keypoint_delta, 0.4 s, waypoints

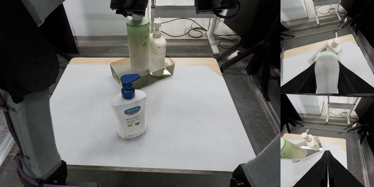R 183 220 533, -8 66 75, 99 0 10, 0. L -16 236 555, 25 74 62, 95 -5 -31, 35. Camera 543, -2 75 66, 100 3 0

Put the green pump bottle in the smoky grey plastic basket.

R499499500502501500502501500 L527496517410492541474487507
